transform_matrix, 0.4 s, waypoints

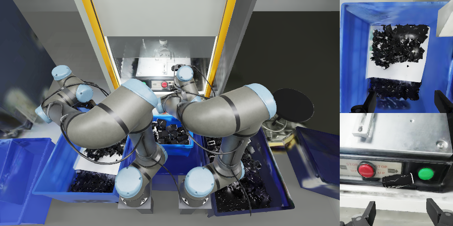R 593 -76 532, 50 6 -86, 12 -99 0, 79. L 396 448 541, 0 0 -100, 0 -100 0, 87. Camera -197 -25 1441, 55 0 -84, 0 -100 0
right matrix: 0.855 0.119 0.504 0.593 0.101 -0.993 0.063 -0.076 0.508 -0.003 -0.861 0.532; gripper: 0.079
left matrix: 1.000 -0.004 -0.001 0.396 -0.004 -1.000 0.004 0.448 -0.001 -0.004 -1.000 0.541; gripper: 0.087

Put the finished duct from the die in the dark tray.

right matrix: 0.962 0.061 0.265 0.608 0.059 -0.998 0.013 -0.066 0.266 0.003 -0.964 0.508; gripper: 0.088
left matrix: 1.000 -0.004 -0.002 0.396 -0.004 -1.000 0.005 0.448 -0.002 -0.005 -1.000 0.540
